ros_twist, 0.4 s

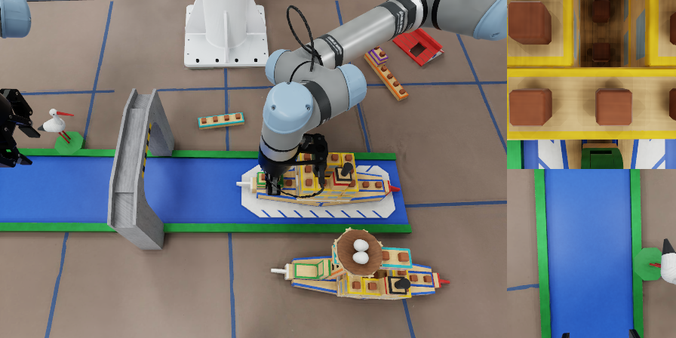R 510 -395 216, -1 1 -100, -100 7 1, 57. L 541 88 59, 0 -1 -100, 100 -9 0, 32. Camera 845 -9 791, -42 7 -91, 8 100 5

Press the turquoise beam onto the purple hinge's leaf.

right_twist: {linear: {x: 0.000, y: 0.000, z: 0.000}, angular: {x: 0.00, y: 0.00, z: 0.00}}
right_gripper: {position: 0.057}
left_twist: {linear: {x: 0.000, y: 0.001, z: 0.001}, angular: {x: 0.00, y: 0.00, z: 0.00}}
left_gripper: {position: 0.058}
